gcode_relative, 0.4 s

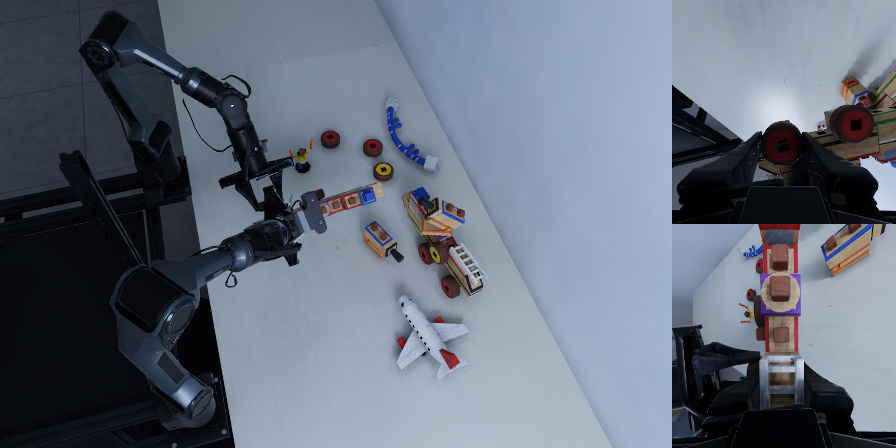R 255 6 157, 25 64 -73, 10 -76 -64, 31. L 226 71 152, 15 -58 -80, 97 -6 23, 51. Camera 180 -662 1129, 15 54 -83, 97 -26 0

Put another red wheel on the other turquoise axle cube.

T1 G91 G1 X0.0 Y0.0 Z0.0 A0.0 B0.0 C0.0 S18.3
T2 G91 G1 X0.4 Y-3.5 Z-3.6 A0.0 B0.0 C0.0 S40.4
